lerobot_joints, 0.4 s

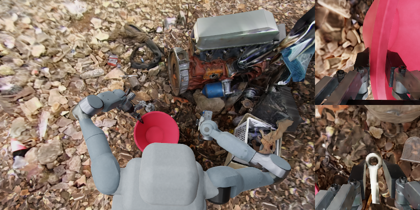R joints -33 26 -31 120 112 -21 65, 407 -260 253, 41 -6 -91, -13 -99 0, 24. L joints -20 -61 114 -62 -105 35 44, 408 149 154, -32 -48 -82, -46 -67 58, 16. Camera 1 34 1577, 36 0 -93, 4 -100 1
{"right_j1.pos": -33.3, "right_j2.pos": 26.0, "right_j3.pos": -30.8, "right_j4.pos": 120.3, "right_j5.pos": 111.5, "right_j6.pos": -21.0, "right_j7.pos": 65.2, "right_grip.pos": 24, "left_j1.pos": -19.7, "left_j2.pos": -61.0, "left_j3.pos": 114.4, "left_j4.pos": -62.1, "left_j5.pos": -104.5, "left_j6.pos": 35.1, "left_j7.pos": 43.6, "left_grip.pos": 16}

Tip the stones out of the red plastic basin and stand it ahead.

{"right_j1.pos": -33.3, "right_j2.pos": 26.0, "right_j3.pos": -30.8, "right_j4.pos": 120.3, "right_j5.pos": 111.5, "right_j6.pos": -21.0, "right_j7.pos": 65.2, "right_grip.pos": 0, "left_j1.pos": -14.2, "left_j2.pos": -61.0, "left_j3.pos": 114.3, "left_j4.pos": -62.5, "left_j5.pos": -118.6, "left_j6.pos": 33.2, "left_j7.pos": 38.1, "left_grip.pos": 0}
